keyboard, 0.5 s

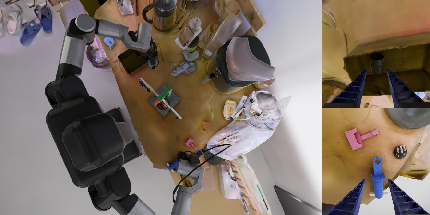R 141 1271 -226, 5 100 4, 57 0 -82, 54. L -82 1273 405, 1 100 1, -91 1 -40, 49. Camera 1347, 1 100 6, 100 -1 0

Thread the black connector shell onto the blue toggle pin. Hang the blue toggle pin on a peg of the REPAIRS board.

R> d2 f8 s2 q1 L> f8 w1
